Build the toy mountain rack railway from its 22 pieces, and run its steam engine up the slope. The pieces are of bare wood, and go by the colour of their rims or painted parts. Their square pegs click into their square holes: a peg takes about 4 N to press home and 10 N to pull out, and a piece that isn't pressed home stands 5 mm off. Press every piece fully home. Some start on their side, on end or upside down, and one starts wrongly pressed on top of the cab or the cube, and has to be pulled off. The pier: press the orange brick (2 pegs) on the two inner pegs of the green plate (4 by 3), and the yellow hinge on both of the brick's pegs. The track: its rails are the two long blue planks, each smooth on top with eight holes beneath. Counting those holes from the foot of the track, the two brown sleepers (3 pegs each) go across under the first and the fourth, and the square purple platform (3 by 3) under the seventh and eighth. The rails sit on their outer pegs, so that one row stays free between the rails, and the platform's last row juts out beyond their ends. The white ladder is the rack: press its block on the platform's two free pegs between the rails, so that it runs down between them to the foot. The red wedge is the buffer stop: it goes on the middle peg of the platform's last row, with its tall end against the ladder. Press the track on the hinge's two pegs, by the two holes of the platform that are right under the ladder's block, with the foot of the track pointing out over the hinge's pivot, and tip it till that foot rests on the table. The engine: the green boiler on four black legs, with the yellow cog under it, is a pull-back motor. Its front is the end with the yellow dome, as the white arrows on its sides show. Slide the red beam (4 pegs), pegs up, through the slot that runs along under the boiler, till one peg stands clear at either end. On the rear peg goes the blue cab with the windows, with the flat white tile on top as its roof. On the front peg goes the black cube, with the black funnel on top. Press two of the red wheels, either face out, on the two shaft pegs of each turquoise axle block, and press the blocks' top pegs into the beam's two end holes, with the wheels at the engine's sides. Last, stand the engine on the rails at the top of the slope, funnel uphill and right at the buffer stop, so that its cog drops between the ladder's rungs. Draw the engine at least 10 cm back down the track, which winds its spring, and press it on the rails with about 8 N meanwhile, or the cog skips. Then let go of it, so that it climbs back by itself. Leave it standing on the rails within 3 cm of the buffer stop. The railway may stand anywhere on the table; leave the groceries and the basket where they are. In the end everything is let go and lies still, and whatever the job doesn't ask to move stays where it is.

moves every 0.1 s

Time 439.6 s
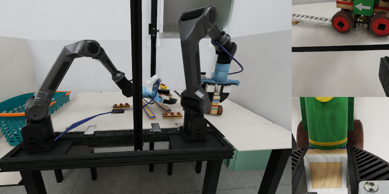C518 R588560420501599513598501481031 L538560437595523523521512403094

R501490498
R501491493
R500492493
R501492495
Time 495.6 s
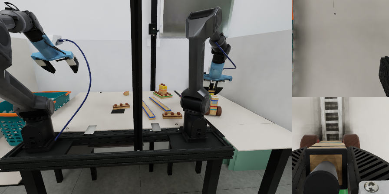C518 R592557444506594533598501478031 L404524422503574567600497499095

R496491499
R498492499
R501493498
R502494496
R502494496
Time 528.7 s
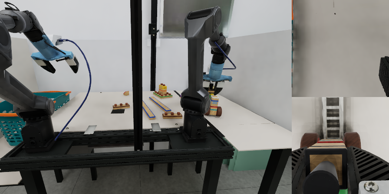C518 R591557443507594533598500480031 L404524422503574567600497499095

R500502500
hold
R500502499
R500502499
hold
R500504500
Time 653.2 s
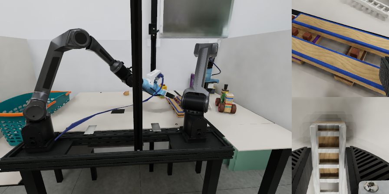C518 R601571490502599517598501480031 L531558442579541546551500414095

R474479492500497500490 L479520536505492490500
R467482488499497500490 L479521536506492490500
R465487486499497500490 L481518532506493491500
R464489485498496500490 L488512521504495494500
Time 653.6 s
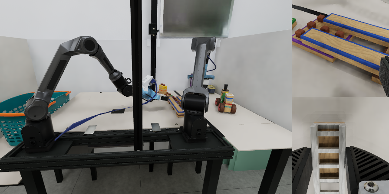C518 R590565487501599516599501484031 L525564453578529555558499418095

R464490485499495500490 L494507511502497498500
R467490487499495500490 L498504504
R466491487500495500490 L499504501
R464492486500495500490 L500504501
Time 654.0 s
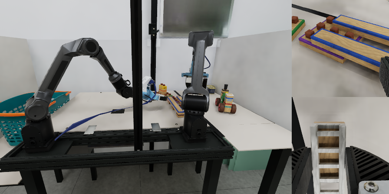C518 R578562482499599514600502491031 L524564455577528557560499420095

R466494486500495499490 L500504500
R465495487500494499490 L500504500
R465496486500493499490 L500503500
R467497487500494499490
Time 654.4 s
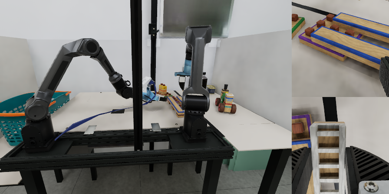C518 R565560476498599513600502499031 L524565455577528557560499420095

R468500487500494499490
R470502488499494499490
R474504489499495499490
R479503491500496500490
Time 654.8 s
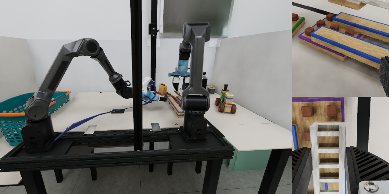C518 R556560472497599511600502505031 L524565455577528557560499420095

R487502495
R492505498501499499490
R493508500500499499490
R494510500
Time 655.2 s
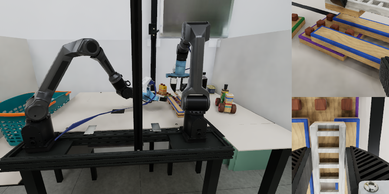C518 R551561469497599510600502508031 L524565455577528557560499420095

R495510501
R496510501
R496511501499500500490
R496511500
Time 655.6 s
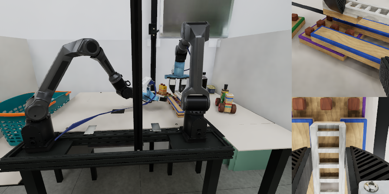C518 R550563469497600509600502509031 L524565455577528557560499420095

R497511500
R498508500
R499506501
R500505502
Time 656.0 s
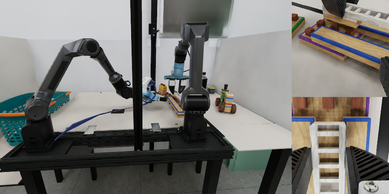C518 R549564469497600509600502509031 L524565455577528557560499420095

R500505502
R500505502
R500504501
R500503500
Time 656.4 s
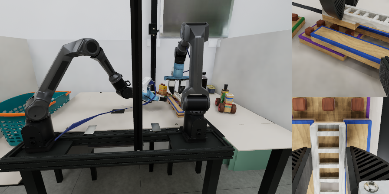C518 R549565469497600509600502508031 L524565455577528557560499420095

hold
hold
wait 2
R500502500500499499490
R499504500
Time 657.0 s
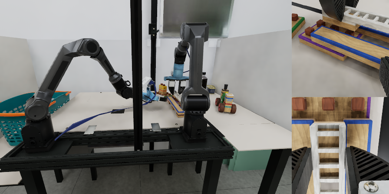C518 R549566469498600509600502509031 L524565455577528557560499420095

R499505500
R499504500
R500503500
R500503500
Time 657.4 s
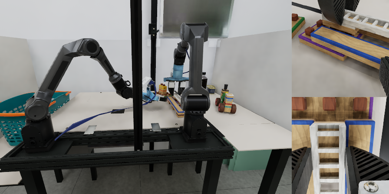C518 R549567469498600509600501509031 L524565455577528557560499420095

R500503500
R499503500
R501502500
R503502500
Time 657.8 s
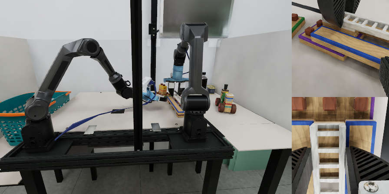C518 R549568469498600509600501509031 L524565455577528557560499420095

R502503500
R500505500
R499504500
R500502500
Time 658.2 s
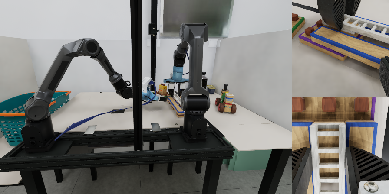C518 R549569469498600509600501509031 L524565455577528557560499420095

hold
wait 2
R500508498499500500490
R500516495497500500490
R500521491497499500490
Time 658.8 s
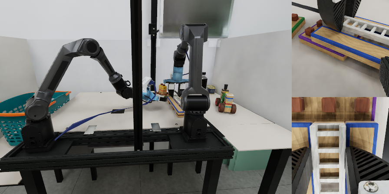C518 R549570469498600509600501509031 L524565455577528557560499420095

R501525487496499500490
R502523489495500501490
R502520490493501502490
R499520491491501501490
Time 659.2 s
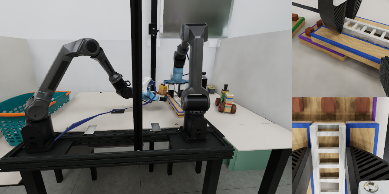C518 R549570469498599510600501509031 L524565455577528557560499420095

R497520492490501499490
R497520491492501498490
R497520490495500497490
R499520490496500499490
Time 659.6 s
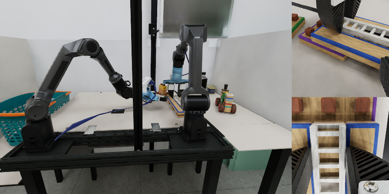C518 R548570469500600508600499509031 L524565455577528557560499420095

R501521489495500502490
R501521490495500502490
R500521490495500502490
R501509495498500501490
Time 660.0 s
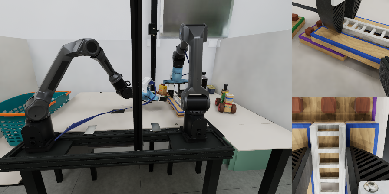C518 R548570469500600509600500508031 L524565455577528557560499420095

R502497501501500501490
R501499500
R501501500
R501502500
R501502500
R501502500
R501503500
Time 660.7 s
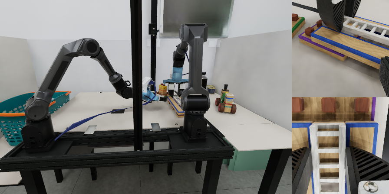C518 R549570469499600509600500509031 L524565455577528557560499420095

R501502500
R501502500
R501502500
R501502500
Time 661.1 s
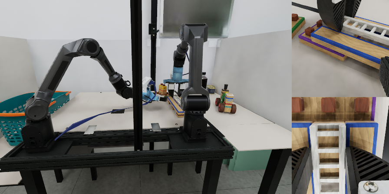C518 R549570469498600509600501508031 L524565455577528557560499420095

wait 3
R499508498499499500490
R498515496497499500490
R498523492
R499529489498498501490
R499527490496499503490
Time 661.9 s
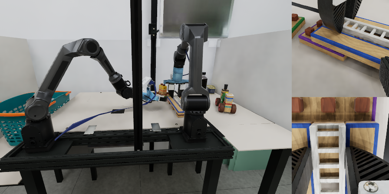C518 R549570469498599510600501508031 L524565455577528557560499420095

R500524493493500504490
R498522494491500501490
R496521494490501497490
R495521493494500495490
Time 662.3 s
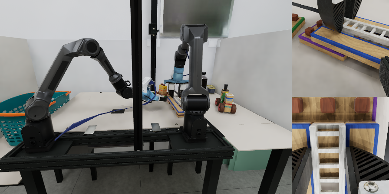C518 R549571469496600508600503508031 L524565455577528557560499420095

R496521492498499494490
R498521491498500497490
R499524492497500501490
R499524492496500501490
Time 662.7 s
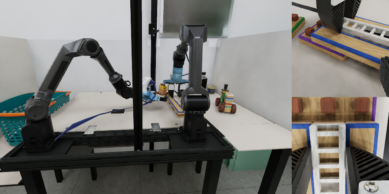C518 R549571469499600508600501508031 L524565455577528557560499420095

R498524492496499501490
R500509497499499500490
R500493502503499499490
R500496501
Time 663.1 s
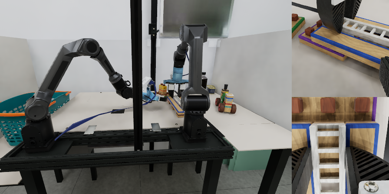C518 R549571469498600508600502508031 L524565455577528557560499420095

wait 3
R500499499501500499530
R500499499501500499530
R500499499501500499525
R497499498500500500507
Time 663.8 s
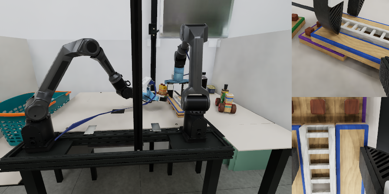C518 R551570470500600510600499508058 L524565455577528557560499420095

R494500498
R494500497
R495500498
R496500498
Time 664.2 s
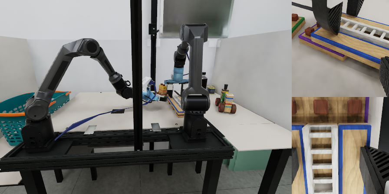C518 R550570470500599510600499508058 L524565455577528557560499420095

R497500498
R498500498
R498500498
R499500498
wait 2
R500491499 L486495499497498504500
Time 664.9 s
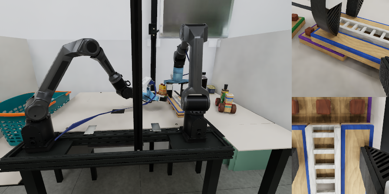C518 R549570470499599510600500508059 L523565455577528557560499420095

R501483499 L471491497495497508500
R502480501 L467491497494496510500
R495474511505496499500 L462492497493496510500
R486468521509493500500 L457494497492495511500
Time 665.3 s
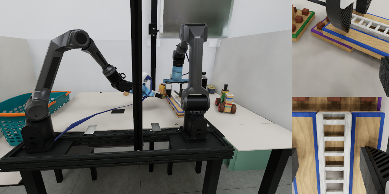C518 R546568467498600506599502510059 L515560453573538558562500422095

R480466525511491500500 L455495495492495511500
R475470527511489501500 L454494494493495510500
R471474528510488501500 L454494493493495509500
R469477529510488501500 L454494493493494509500
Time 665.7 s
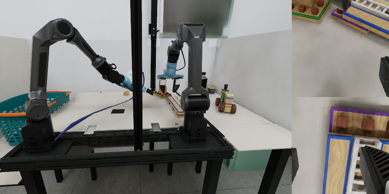C518 R536563473494599513598503521059 L501556451566548559566500425095

R468481529509488501500 L454494491494494508500
R467484529508488501500 L454493490494495507500
R467485529508489501500 L454494490494495507500
R466485529508489502500 L454493490494494506500
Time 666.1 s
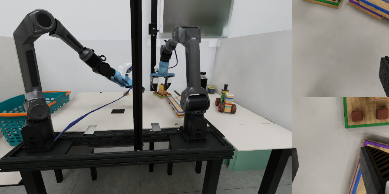C518 R523561480490598517594504534059 L487552449559554560571501429095

R466485529509489502500 L454493489495494506500
R467485528509490502500 L454494489495493505500
R466486529509490502500 L454494488495493504500
R465485530509490502500 L454494487496493504500
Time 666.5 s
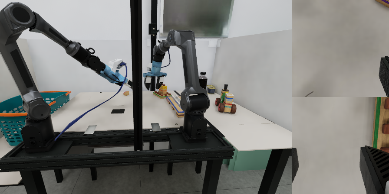C518 R511561486485597519589505544059 L474547445553558562576501435095

R465485530510491502500 L455494487496493504500
R464486529510491502500 L455493487496493503500
R464486528510491502500 L455493487496493503500
R464486529510491503500 L456494486496493502500
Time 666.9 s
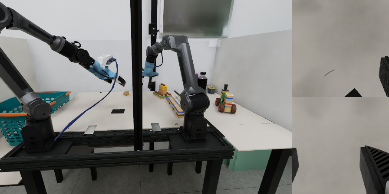C518 R497562492481596522584505554059 L460542442546560565581501441095

R464486529510491503500 L457494484496492502500
R463486529510492504500 L457494483497492502500
R464486528510492504500 L457494484497491502500
R464488526511492504500 L456494484497490502500
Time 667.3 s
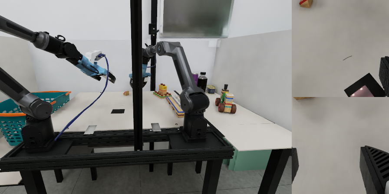C518 R485563497475594525580505560059 L449538439541560568585501448095

R463488526511492504500 L457494483497490501500
R463488526511492504500 L457494483497490501500
R463490527511492505500 L458494482497489502500
R464493526511493505500 L459494481497488502500
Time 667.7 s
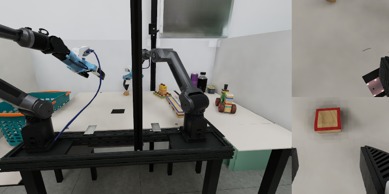C518 R472565502469591527573505568059 L435533435533560573591501458095

R466495525511493505500 L459495482497487501500
R479491521509496503500 L458493483496486502500
R491485518508498502500 L458491482495485502500
R500481516507499502500 L463490483495486501500
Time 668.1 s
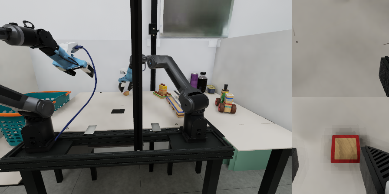C518 R462570505465589528569504572059 L421528429519562576597501476095

R504480514507500502500 L466491484493487501500
R505481512506500501500 L471494485491488501500
R505482512506500501500 L477495486491490501500
R504482511506500501500 L481497488492492500500
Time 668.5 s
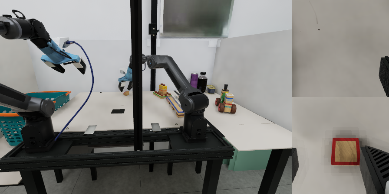C518 R462569505464589529568504573059 L412525426509566574599500487095

R504484510505501501500 L483498490493493500500
R503488509504501501500 L486499491494494500500
R503494506 L490500492494496500500
R502499503 L492502493493496500500
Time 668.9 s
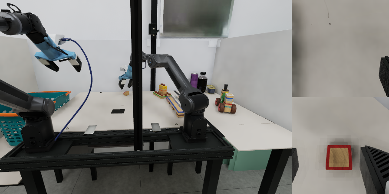C518 R462565508463587533569502573059 L407522423503569572600500495095

R501501501 L492503494493496500500
R501502499 L491503494493496500500
L491503493494495500500
L493503494495497500500
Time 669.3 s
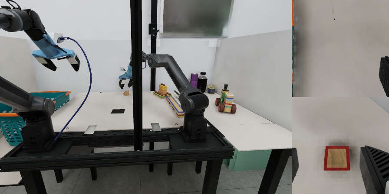C518 R462564508463586534569502573059 L405521422501572569600500498095

R500503499 L495504496496498500500
R500503498 L496505497496499500500
R500503498 L499505497497499499500
R500503499 L500505497
